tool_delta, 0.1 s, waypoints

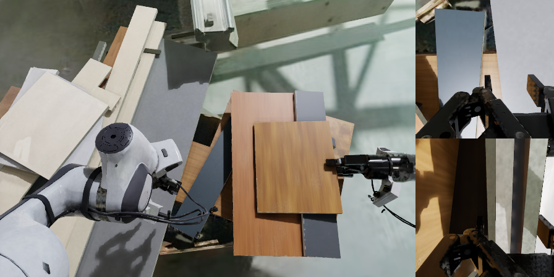R 363 865 279, -99 13 6, -13 -99 1, 63. L -123 818 202, 12 99 -2, -92 12 37, 47. Camera 913, 0 92 40, 100 0 0

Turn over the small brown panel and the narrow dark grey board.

R500500502501500500459 L493536506500500501501
